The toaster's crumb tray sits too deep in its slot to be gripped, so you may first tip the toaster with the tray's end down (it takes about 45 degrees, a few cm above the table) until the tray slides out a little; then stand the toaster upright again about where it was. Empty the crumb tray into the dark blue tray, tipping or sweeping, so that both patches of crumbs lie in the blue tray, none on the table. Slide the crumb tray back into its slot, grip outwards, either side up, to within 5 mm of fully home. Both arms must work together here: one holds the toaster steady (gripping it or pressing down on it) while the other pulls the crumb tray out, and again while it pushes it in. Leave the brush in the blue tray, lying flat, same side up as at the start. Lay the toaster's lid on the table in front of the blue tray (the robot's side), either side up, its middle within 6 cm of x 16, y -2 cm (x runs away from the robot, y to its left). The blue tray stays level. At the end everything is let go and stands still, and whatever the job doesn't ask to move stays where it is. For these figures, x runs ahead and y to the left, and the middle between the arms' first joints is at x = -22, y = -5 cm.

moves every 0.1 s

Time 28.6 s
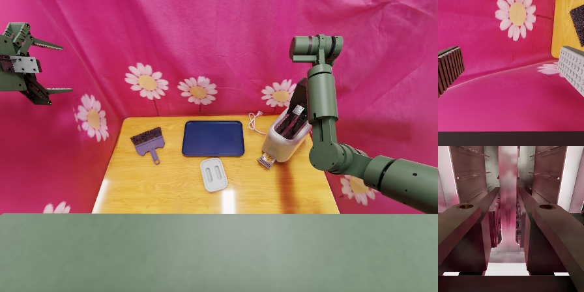C558 R581656369505600505428500569012e563593297 L402573351502562578497578438087e422484219

R500502501
R500502500499500502490
R500503500498500502490
R500502501e497490503
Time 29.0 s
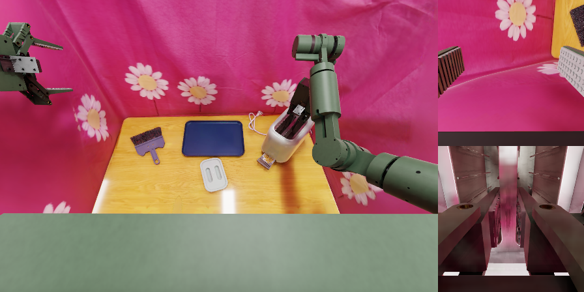C558 R581658369502600503428500569012e565591298 L402573351502562578497578438087e422484219

R500502501499500501490e495490502
R498502499498500502490
R500502500
R500502501499500502490
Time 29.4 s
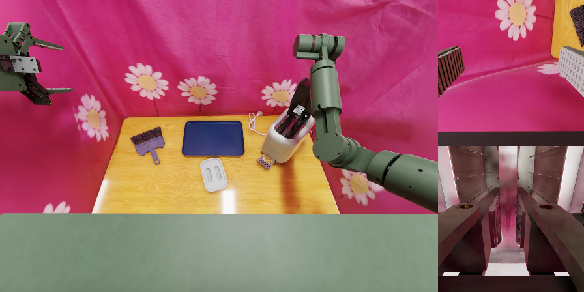C558 R581659369500600501428500569012e564589299 L402573351502562578497578438087e422484219

R499502500
R500501500
R500502500e495496499
R500502500e495496499
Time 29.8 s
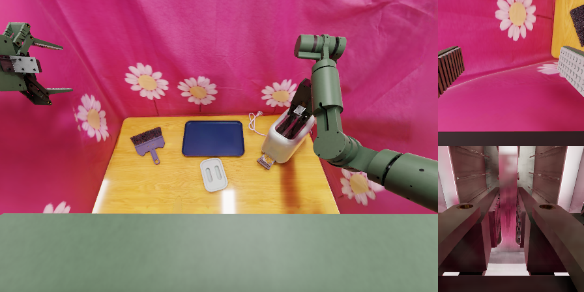C558 R582659369500600500428499569012e564588299 L402573351502562578497578438087e422484219

R498502500
R499502500
hold
hold
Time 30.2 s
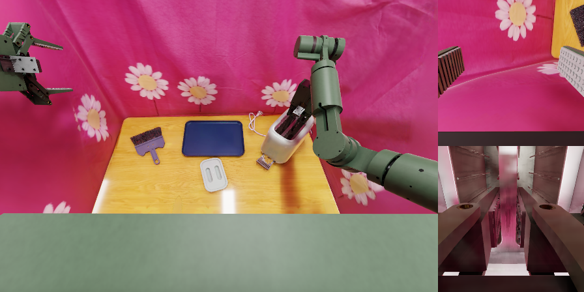C558 R581660369499600500428499569012e564588299 L402573351502562578497578438087e422484218

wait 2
L500497500501500501500e500500498
L500490500502501503500e499502491
L500479499504503506500e499504482
L500468498508503509500e499507472
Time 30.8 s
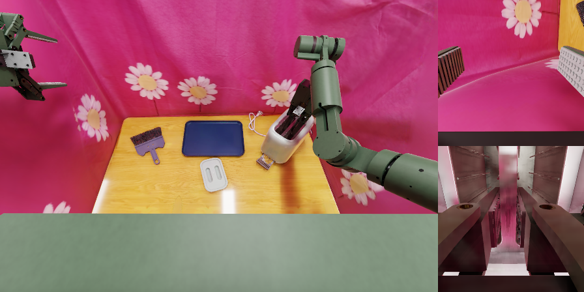C558 R581660369499600500428499569012e564588299 L402566350500558581489581442087e421486213

L500458496510504512500e498511464
L500448494512505514500e497515458
L499437491515504517500e497521453
L500428486518503520500e497527448
